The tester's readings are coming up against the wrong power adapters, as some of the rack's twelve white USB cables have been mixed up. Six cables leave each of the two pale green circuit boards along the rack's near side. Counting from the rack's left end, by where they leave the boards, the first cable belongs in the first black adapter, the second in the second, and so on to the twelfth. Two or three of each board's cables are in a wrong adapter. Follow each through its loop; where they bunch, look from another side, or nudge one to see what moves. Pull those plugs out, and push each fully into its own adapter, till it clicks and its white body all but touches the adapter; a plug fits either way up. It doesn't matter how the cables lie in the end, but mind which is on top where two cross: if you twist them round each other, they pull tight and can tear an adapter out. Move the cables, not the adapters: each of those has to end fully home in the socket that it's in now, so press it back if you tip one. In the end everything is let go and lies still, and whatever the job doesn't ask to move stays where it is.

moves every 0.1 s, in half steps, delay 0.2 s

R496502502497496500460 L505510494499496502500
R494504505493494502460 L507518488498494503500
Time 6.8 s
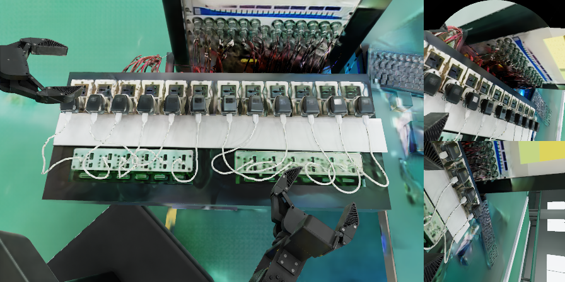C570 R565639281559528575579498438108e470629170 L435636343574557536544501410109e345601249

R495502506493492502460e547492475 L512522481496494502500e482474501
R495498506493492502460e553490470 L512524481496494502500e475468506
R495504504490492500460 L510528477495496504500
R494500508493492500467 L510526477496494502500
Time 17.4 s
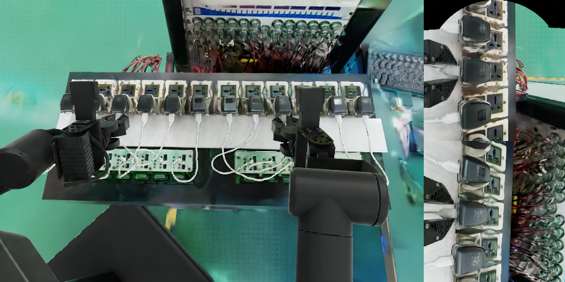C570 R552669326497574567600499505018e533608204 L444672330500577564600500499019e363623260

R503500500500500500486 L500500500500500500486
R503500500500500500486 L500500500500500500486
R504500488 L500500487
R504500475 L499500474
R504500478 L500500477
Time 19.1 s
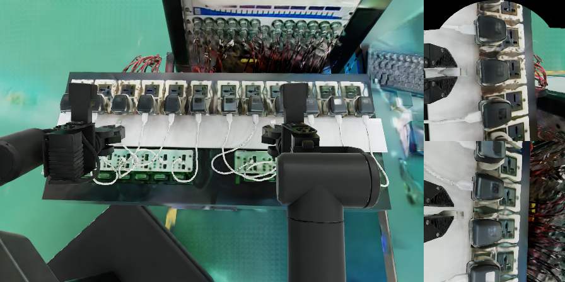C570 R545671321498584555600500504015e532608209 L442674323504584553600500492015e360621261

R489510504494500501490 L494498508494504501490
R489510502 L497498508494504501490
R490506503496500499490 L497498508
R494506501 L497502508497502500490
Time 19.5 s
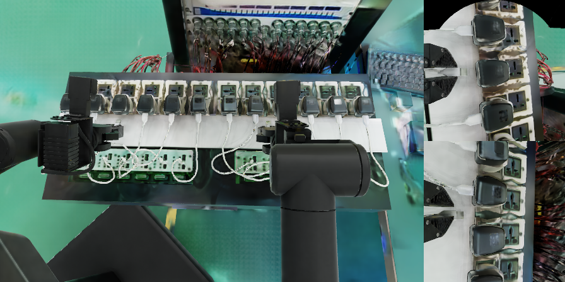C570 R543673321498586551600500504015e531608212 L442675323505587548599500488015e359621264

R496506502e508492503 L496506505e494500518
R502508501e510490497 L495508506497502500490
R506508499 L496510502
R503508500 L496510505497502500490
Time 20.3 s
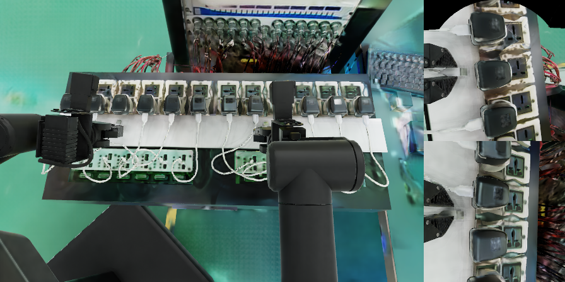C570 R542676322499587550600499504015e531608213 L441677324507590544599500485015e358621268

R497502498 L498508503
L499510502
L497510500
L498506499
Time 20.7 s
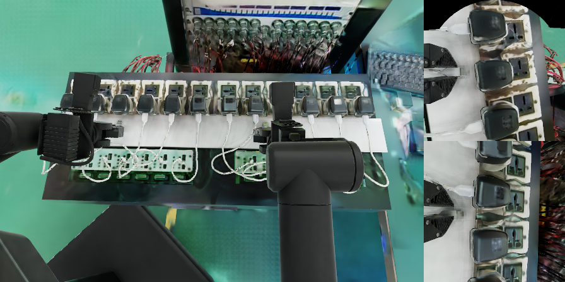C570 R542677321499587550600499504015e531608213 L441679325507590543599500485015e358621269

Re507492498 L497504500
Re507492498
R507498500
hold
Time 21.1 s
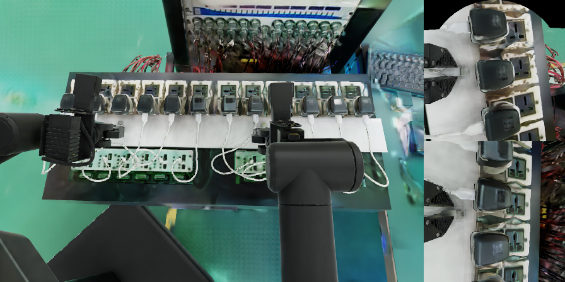C570 R541677321498587550600500504015e532607213 L441680325507590543599500484015e358621269

hold
hold
hold
hold
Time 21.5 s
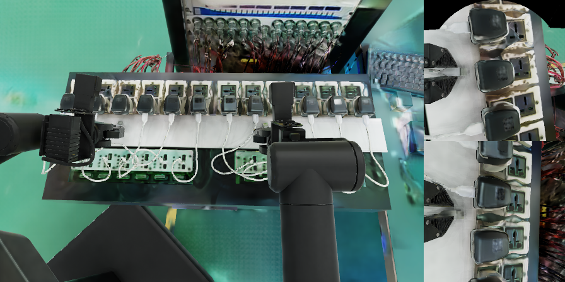C570 R542677321498587550600500504015e532607213 L441680325507590543599500484015e358621269

hold
R500500500500500500514 L500500500500500500514
R499500502500500500513 L500500500500500500513
R500500500500500500511 L500500500500500500511
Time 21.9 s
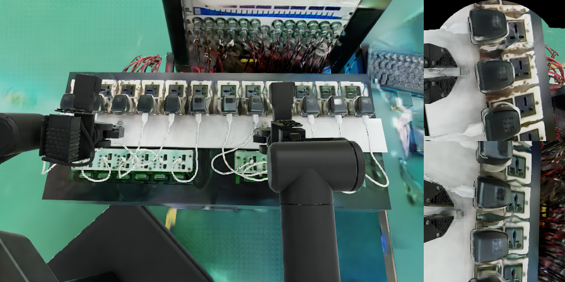C570 R542677321498587550600500504015e532607213 L440680325507590543599500485015e358621269

L500500500500500500505
R499472492 L499470492
R498442483 L497442485
R502424484 L502426481
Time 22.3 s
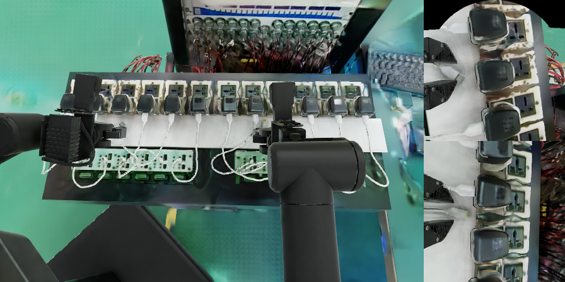C570 R542676321498587549600500504026e532607213 L440679325506590543599500485027e359621267

R504422485 L501426483
R492450494506502499500e511488488 L489452494502494497500
R481476505508502499500e504498488 L482478507507492500500
R476494502506502499500 L482490507509494502500
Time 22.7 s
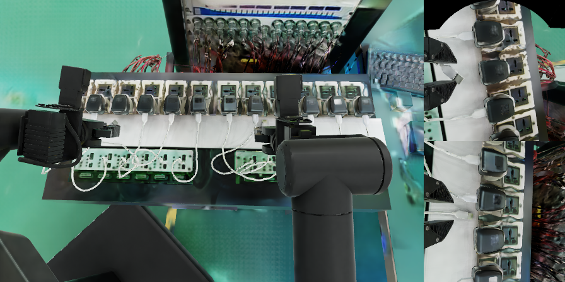C570 R541664317498587550600500503026e534605211 L440667321508590543599499484027e367622253

R468496503506502502500 L488490499507496498500e453480515
R466494505506502502500 L486490499507496498500e443478525
R466496505507502500500e496510489 L486492499507500500500
R475498503e503498490 L491496498
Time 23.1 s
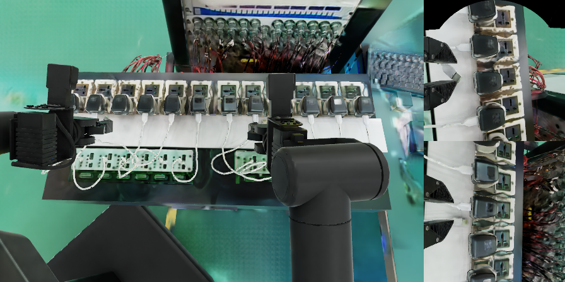C570 R537661318500584554600499501026e534606209 L436664323505587549599500489027e364619250

R480504500503500500500 L492498501506498499500e465484523
R475500506506502499500 L488498506508496499500e458478526
R467504507507502500500 L486504499507498500500
R464504508506502502500e493510490 L484504501506498499500
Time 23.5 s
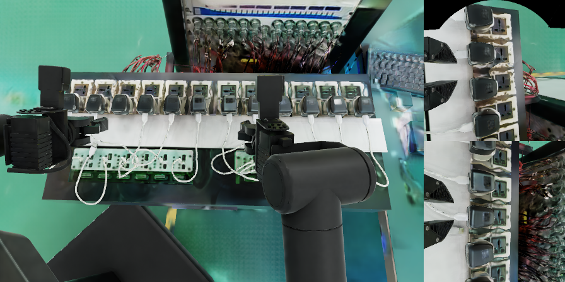C570 R532660319501582557600499500026e533608207 L434663324504585553600500492027e357616253

R468504506506502502500e496506489 L484504501506496499500e471478508
R472504504506502499500 L483502502508496499500e470478513
R469506504506502499500 L484504501507498500500
R466506505506500502500 L486506499504498501500
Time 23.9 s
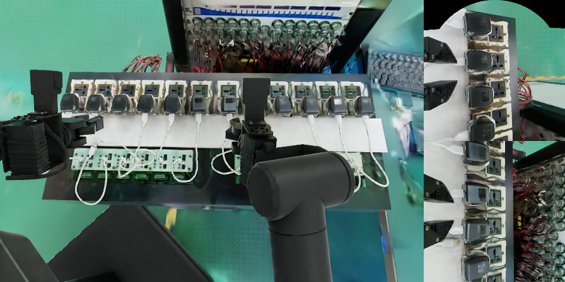C570 R526661321502579561600499498026e531610206 L430663325503581558600500495027e352612254

R472508507506500502500 L490510503504498501500
R477512507 L493514502
R480514507503502500500 L495514504503500500500e488494516
R481512508 L494510505e487494517
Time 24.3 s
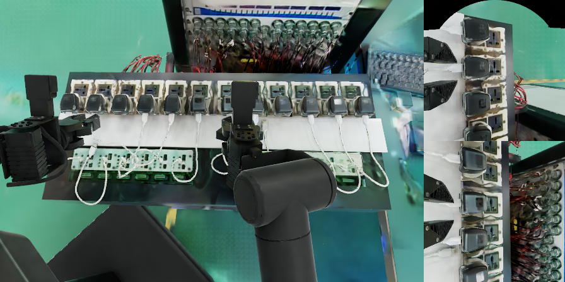C570 R521662322502577564600500497026e528613204 L428665326502579562600500497027e349609254

R481512505502500501500 L496512502502500501500
R482508507504500501500 L496510502
R486510505 L498508503503498500500
R483510502 L499506504
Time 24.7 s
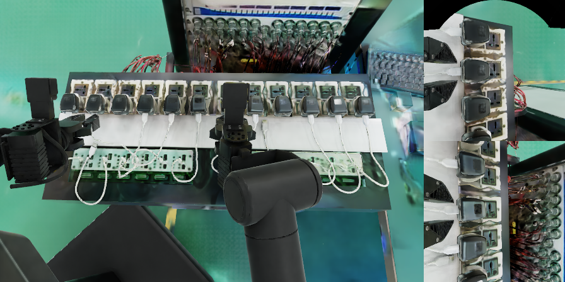C570 R519663324503575566600499496026e526615205 L427667327501578563600501497027e347608256

R490506503 L500506497e493498512
R495508504 L500506500e493498515
R498510503 L502508501
R496510505 L503510502
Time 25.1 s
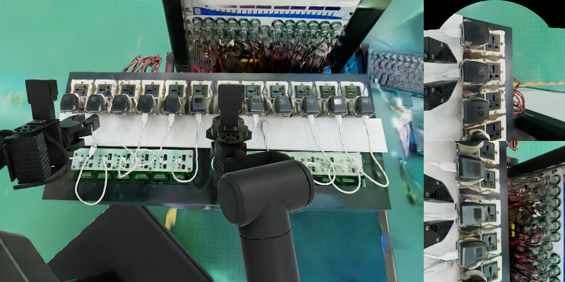C570 R517665325503574567600499496026e525616204 L426668328501577564600500499027e347608256

R496510505 L504510505
R496510505 L504508505
R498510506 L504508505
R498510506 L504508505
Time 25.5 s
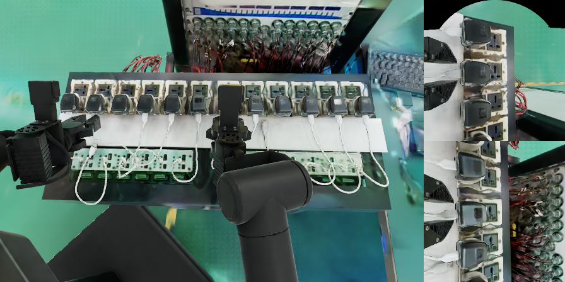C570 R517667326503575567600499496026e525616205 L426670329501577564600501498027e347608257

R498508506 L504508505
R498508506 L504508505
R498508506 L504510505
R498506503 L502506504
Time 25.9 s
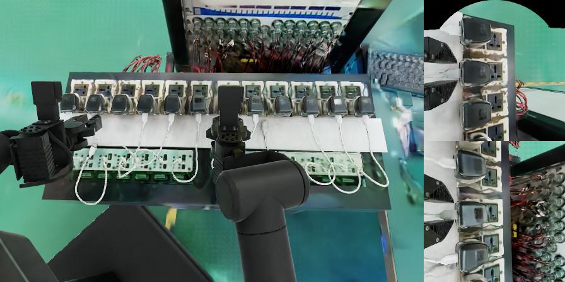C570 R517668326503575567600499496026e525616205 L426671330501577564600501498027e347609258

R498502503
hold
hold
hold
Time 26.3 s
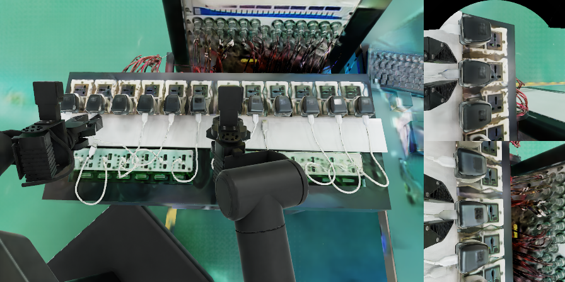C570 R517669327503575567600500496026e524616206 L426672330501577564600501498027e347609258

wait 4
L503500500
L504500501
R500500500500500500473 L503502500500500500473
R500500500500500500473 L500502497500500500473
R500500500500500500481 L500502497500500500481
R500500500502500501486 L500500497500500500487
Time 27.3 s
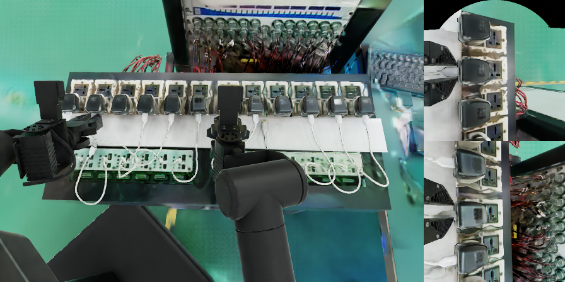C570 R517669327503575567600500496017e524616206 L427672331501577564600500498017e348610258

R500500500502500501486 L500500497500500500487
R500500500500502500486 L501500498500500500487
R500500487 L500500490
R498500476 L499500482
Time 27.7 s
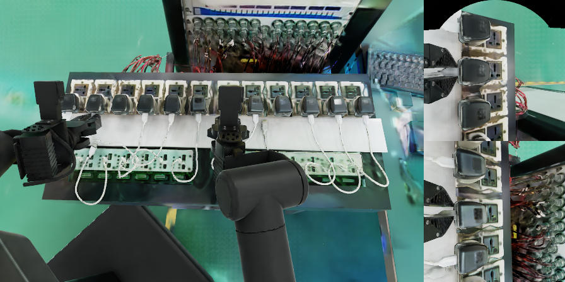C570 R517669327503574567600500496015e524616205 L427672331501576564600500498015e348609258

R500500477 L501502483
R500500477 L501500483
R498500473 L499500482e493492502
R499500479 L499500484e492494504
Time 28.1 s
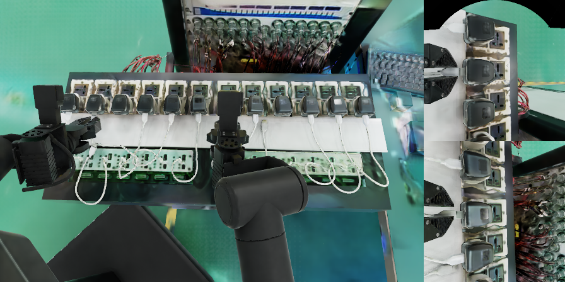C570 R516669324503574567600500496015e524616203 L427673328501576565600500498015e347609257

R507492488 L500500490
R516482495 L496500495
R524476498 L495500494
R523474500 L496500492
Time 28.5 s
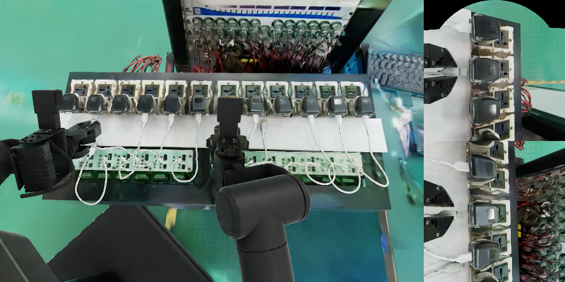C570 R517668321503575567600500496015e525616200 L427673325502577564600499498015e347608256

R523474500 L498500493
R521476499 L498500493
R526484499501498498490 L502496497
R530490497 L507492498
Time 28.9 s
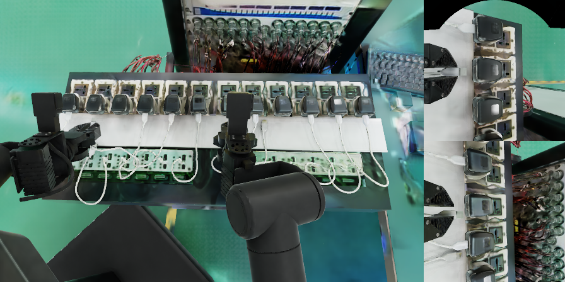C570 R521664320503575567600500496015e527614200 L427673324502577564600500498015e346607256

R534496495500498500490 L513490503
R534496495 L516490502
R536496495498498499490 L516488502
R534496495 L513488503
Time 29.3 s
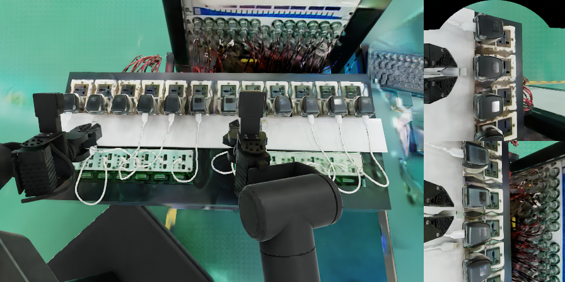C570 R526662320501574567600500498015e530611199 L428672323501577564600500498015e348608256

R535496497500498497490 L513490503
R522498497 L509494502
R524500495500498500490 L513496500
R525500497 L517496498
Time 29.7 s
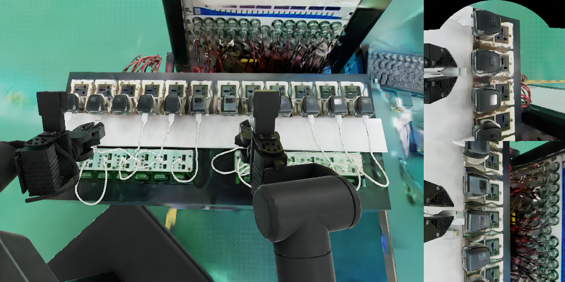C570 R531661320501574567600500499015e533608198 L431670323501577564600500498015e350611256

R538500494 L518496499
R534500495498498499490 L517498498
R535500494 L517500498
R534498495500498500490 L518500499500498500490
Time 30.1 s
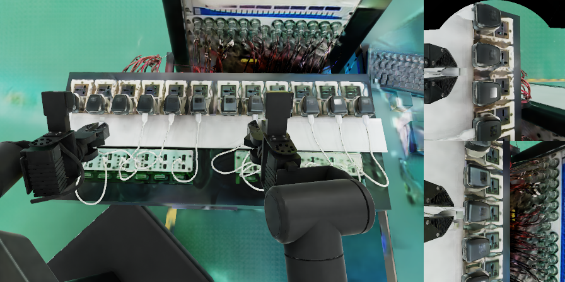C570 R536661319499574567600500501015e535606197 L434669323501577564600500498015e352613256

R534500495500498500490 L518498499
R525502494 L513498500
R521506496 L510502500
R521510499500498500490 L509504502
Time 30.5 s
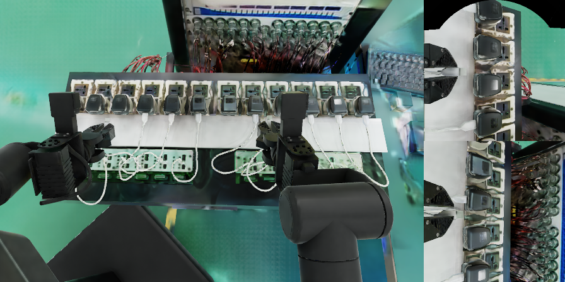C570 R542661319498574567600501503015e537604196 L438669322501577564600499499015e356616255

R525512497 L510504503
R525510497 L510504503
R521508496 L510504503
R520508497 L509504502
